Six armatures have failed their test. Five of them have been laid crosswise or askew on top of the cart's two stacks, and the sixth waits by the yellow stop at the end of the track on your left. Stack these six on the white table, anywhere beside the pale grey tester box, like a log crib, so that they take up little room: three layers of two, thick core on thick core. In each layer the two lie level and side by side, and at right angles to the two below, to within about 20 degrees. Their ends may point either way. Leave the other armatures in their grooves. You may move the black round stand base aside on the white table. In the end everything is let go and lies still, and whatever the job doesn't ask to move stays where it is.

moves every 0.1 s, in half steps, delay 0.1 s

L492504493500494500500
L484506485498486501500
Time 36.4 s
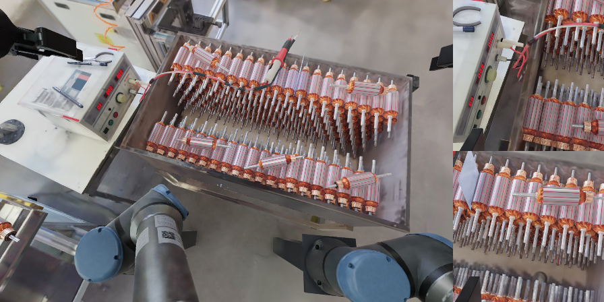C570 R597580320505586551600499490087 L414582333503588548600501493087

L464514466496470500500
L451518452496460500500
L430528429495442498500
L418534417493432499500
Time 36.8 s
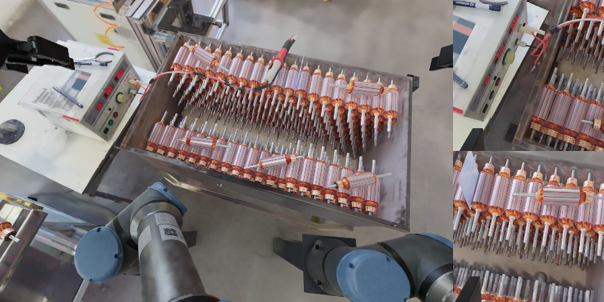C570 R597580320505586551600499490087 L406585325492589545599501516087

L409538408491422495500
L408538406491422495500
L407538404493420494500
L407538404493420494500
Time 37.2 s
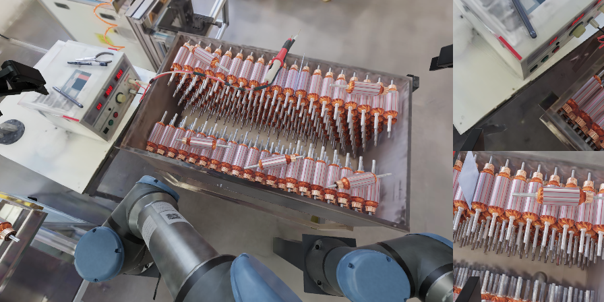C570 R597580320505586551600499490087 L387592306474592530576500565087

L413536410495426494500
L420532416495432494500
L435526431495444494500
L447522443497452495500
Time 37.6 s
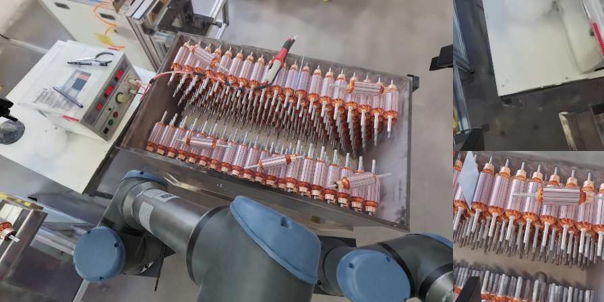C570 R597580320505586551600499490087 L375597293468593516546500589087

L464516464498468496500
L475512474499478498500
L489504490499490498500
L495504494
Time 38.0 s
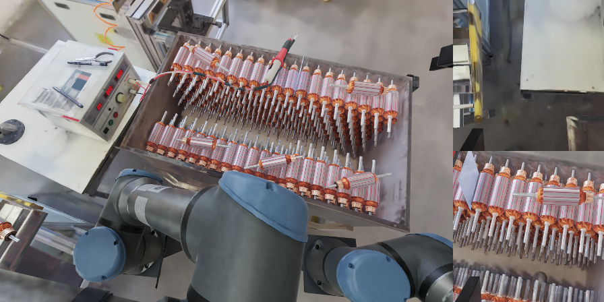C570 R597580320505586551600499490087 L370599287468594511532500595087

hold
hold
hold
hold
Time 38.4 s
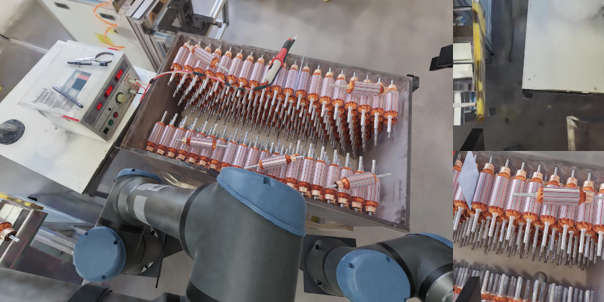C570 R597580320505586551600499490087 L369600287468594510531500595087

L493506494499502498478
L484512485498502496478
L465528468496504491479
L452542454496504486494
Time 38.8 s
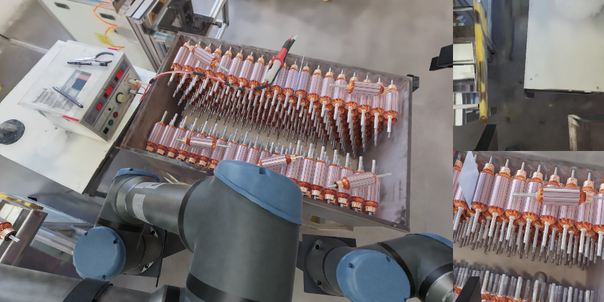C570 R597580320505586551600499490087 L367601285470595510532500595065

L432558434493506481500
L421566424493506479500
L412572415492506477500
L412574415492506477500
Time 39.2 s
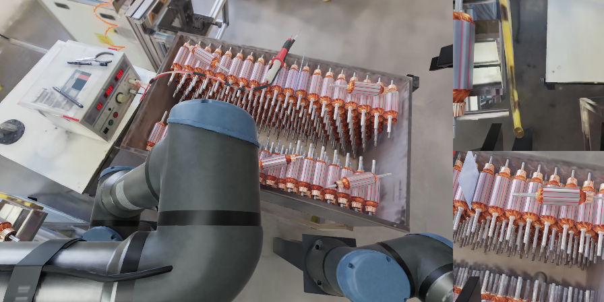C570 R597580320505586551600499490087 L354612272482598507536500593065

L416570418492506477500
L420568422491508480500
L432554434492506484500
L444544444493506485500
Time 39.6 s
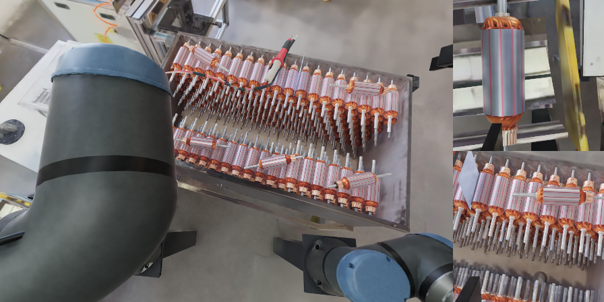C570 R597580320505586551600499490087 L340625258495600502540500592065

L461528463496502491500
L472520473497502493500
L488508488
L495504494
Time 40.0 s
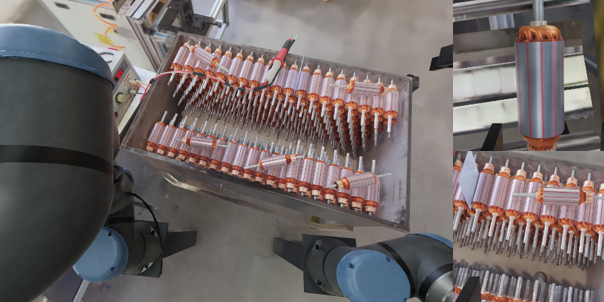C570 R597580320505586551600499490087 L334629253501600500541500591065

hold
hold
L496510500
L493524503
L489550505
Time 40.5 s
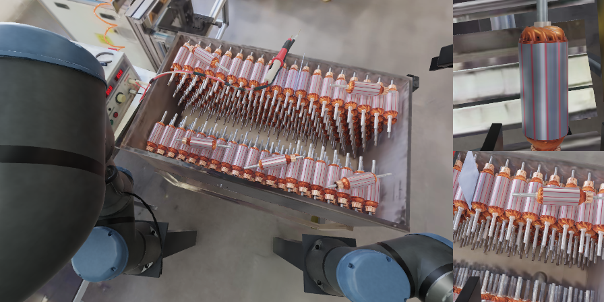C570 R597580320505586551600499490087 L333630253500600500541500591065

L490568507500498500500
L493572503
L497564503
L501550502
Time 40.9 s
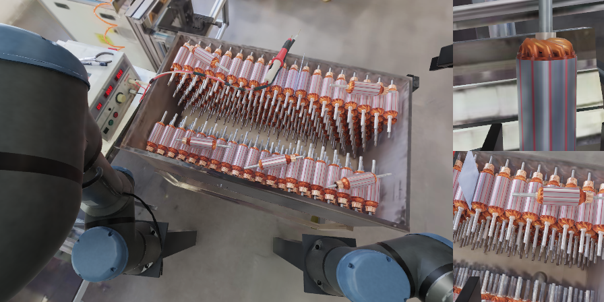C570 R597580320505586551600499490087 L332643254500600500540500591065

L501544502
L500534500
L500532500
L501518502
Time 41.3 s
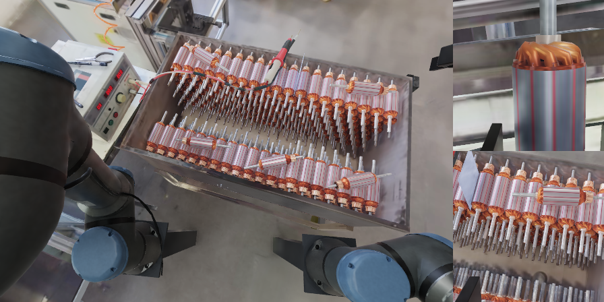C570 R597580320505586551600499490087 L332649254500600500540500591065

L503510501
L500498500500500500460
L502496499500500500460
L500494500500500500460
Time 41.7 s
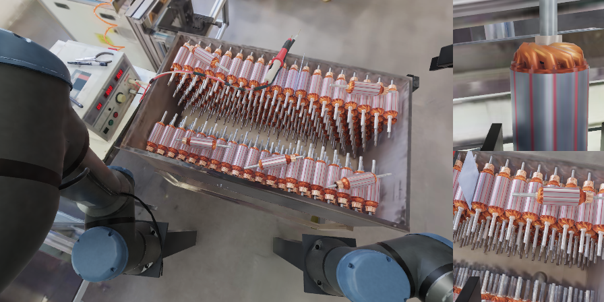C570 R597580320505586551600499490087 L332649254501600500540500591048

L500492500500500500460
L498494501501500502460
L498494501501500502460
L498496501501500502460
